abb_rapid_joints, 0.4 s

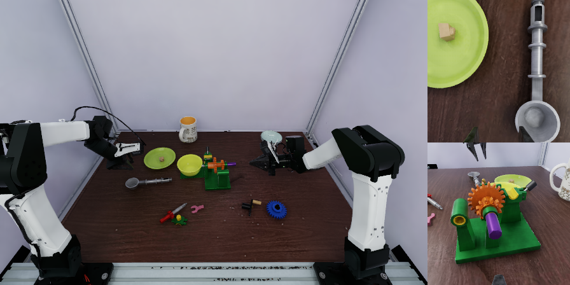R joints 12 117 55 30 -68 -31, 384 -163 99, 12 97 -21, 99 -12 -1, 0. L joints 2 102 72 -46 24 78, 375 347 96, 24 -39 -89, -96 -22 -16, 33. Camera -171 6 665, 77 -1 -63, 0 -100 1
T_ROB_R: MoveAbsJ [12.4,117.4,55.1,29.7,-68.2,-30.9], vmax, fine, tool0;
T_ROB_R: g_MoveTo 0.0;
T_ROB_L: MoveAbsJ [1.8,102.1,71.7,-45.5,23.9,78.2], vmax, fine, tool0;
T_ROB_L: g_MoveTo 32.5;

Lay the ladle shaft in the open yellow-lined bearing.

T_ROB_L: MoveAbsJ [0.8,102.6,70.1,-52.2,25.6,79.0], vmax, fine, tool0;
